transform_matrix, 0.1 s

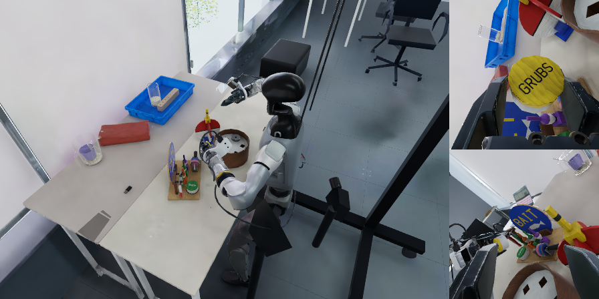R 297 -186 206, 51 86 -4, 56 -37 -74, 56. L 276 66 159, 60 -73 -33, -54 -6 -84, 41. Camera -102 813 966, 26 -66 -70, -93 -38 1
right matrix: 0.652 0.561 0.510 0.297 -0.358 -0.365 0.859 -0.186 0.668 -0.743 -0.037 0.206; gripper: 0.056
left matrix: -0.592 -0.542 0.596 0.276 -0.680 -0.060 -0.731 0.066 0.432 -0.838 -0.333 0.159; gripper: 0.041

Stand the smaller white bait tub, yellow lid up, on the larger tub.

right matrix: 0.651 0.562 0.510 0.297 -0.359 -0.365 0.859 -0.186 0.669 -0.743 -0.036 0.206
left matrix: -0.432 -0.643 0.632 0.275 -0.683 -0.225 -0.695 0.089 0.589 -0.732 -0.342 0.152; gripper: 0.000
